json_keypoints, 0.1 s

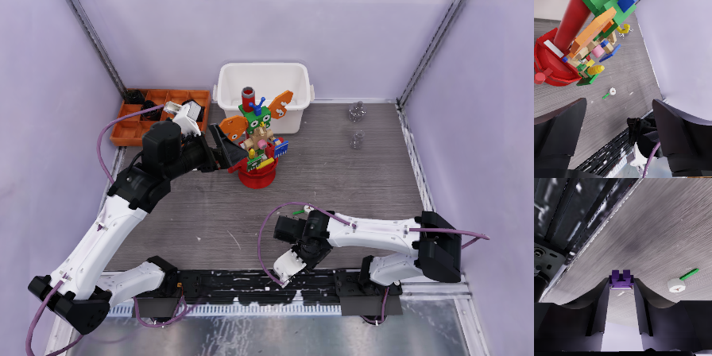R 90 -143 69, 0 -1 -100, 75 66 -1, 31. L 256 91 343, 69 -64 -35, -33 -69 64, 86. Camera -171 7 968, 49 -1 -87, -1 -100 0
{"right": {"points": [89.3, -141.7, 188.7, 70.6, -160.3, 68.8, 109.0, -126.4, 68.5]}, "left": {"points": [174.0, 168.3, 384.6, 239.1, 54.8, 377.1, 273.5, 128.0, 309.3]}}

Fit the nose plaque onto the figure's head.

{"right": {"points": [94.4, -137.0, 188.6, 85.0, -142.4, 67.8, 113.5, -120.1, 70.0]}, "left": {"points": [173.9, 168.2, 384.5, 239.0, 54.5, 377.4, 273.4, 127.9, 309.1]}}
